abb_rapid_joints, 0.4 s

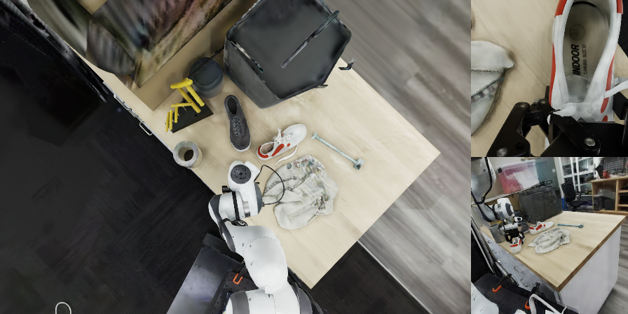R joints 8 34 19 -119 -16 139 7, 468 250 12, -16 -9 -98, -52 86 1, 74. Camera 485 278 1493, 7 3 -100, 44 -90 0
MoveAbsJ [8.4,33.6,19.0,-118.9,-16.3,139.4,6.7], vmax, fine, tool0;
g_MoveTo 74.2;

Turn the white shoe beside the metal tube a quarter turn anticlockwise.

MoveAbsJ [8.7,34.4,18.7,-118.5,-17.9,140.1,7.2], vmax, fine, tool0;
g_MoveTo 87.6;
